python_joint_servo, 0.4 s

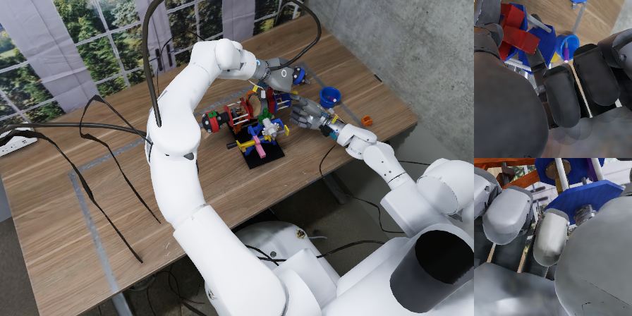R joints -80 -15 15 -114 51 -18 13, 514 -243 196, 50 79 35, -67 11 73, 86, tips -72 -105 237, -71 -209 236, -24 -130 145, -1 -129 144, 15 -131 138. L joints -45 7 107 -64 54 -45 22, 531 -187 250, 49 -9 -87, -16 -99 1, 27, tips -55 150 221, -55 186 221, -26 152 124, -7 162 127, 13 158 114. Camera -15 290 1093, 42 -27 -87, -54 -84 0
right.servo_j([-1.398, -0.262, 0.255, -1.990, 0.884, -0.313, 0.223])
right.gripper.move(0.086)
right.move_thumb(-0.072, -0.105, 0.237)
right.move_index(-0.071, -0.209, 0.236)
right.move_middle(-0.024, -0.130, 0.145)
right.move_ring(-0.001, -0.129, 0.144)
right.move_little(0.015, -0.131, 0.138)
left.servo_j([-0.790, 0.122, 1.872, -1.110, 0.949, -0.779, 0.379])
left.gripper.move(0.027)
left.move_thumb(-0.055, 0.150, 0.221)
left.move_index(-0.055, 0.186, 0.221)
left.move_middle(-0.026, 0.152, 0.124)
left.move_ring(-0.007, 0.162, 0.127)
left.move_little(0.013, 0.158, 0.114)

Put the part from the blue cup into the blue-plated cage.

right.gripper.move(0.088)
right.move_little(0.015, -0.132, 0.138)
left.servo_j([-0.791, 0.125, 1.868, -1.112, 0.945, -0.772, 0.378])
left.gripper.move(0.030)
left.move_thumb(-0.055, 0.151, 0.221)
left.move_index(-0.055, 0.185, 0.221)
